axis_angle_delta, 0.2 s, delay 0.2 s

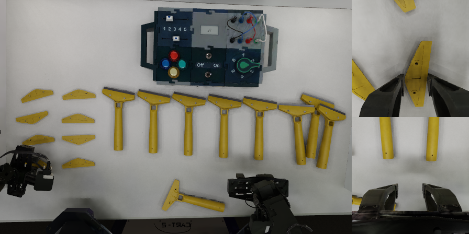R 192 -214 113, -1 0 -100, -2 -100 0, 44. L 206 457 14, 0 0 -100, -96 27 0, 29. Camera 431 -9 875, -8 1 -100, 0 -100 -1

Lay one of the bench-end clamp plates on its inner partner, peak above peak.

right position: 0.0 0.0 0.0; rotation: 0.39 -0.78 0.49 0.1; gripper: 4.4
left position: 0.2 0.1 3.5; rotation: 0.62 -0.69 0.38 0.3; gripper: 2.0
